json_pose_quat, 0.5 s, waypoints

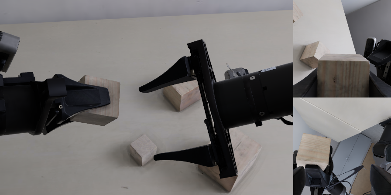R 230 -14 291, 2 92 -39, -87 -18 -46, 79. L 267 72 286, 32 -87 -37, -28 -46 84, 49. Camera -18 12 686, 59 -3 -81, -5 -100 0
{"right": {"position": [0.230, -0.014, 0.291], "rotation": [0.481, -0.718, 0.424, 0.270], "gripper": 0.079}, "left": {"position": [0.267, 0.072, 0.286], "rotation": [0.516, 0.827, -0.036, 0.218], "gripper": 0.049}}

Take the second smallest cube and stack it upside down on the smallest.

{"right": {"position": [0.235, -0.005, 0.319], "rotation": [0.539, -0.612, 0.466, 0.343]}, "left": {"position": [0.234, 0.060, 0.320], "rotation": [0.586, 0.773, -0.032, 0.240], "gripper": 0.005}}
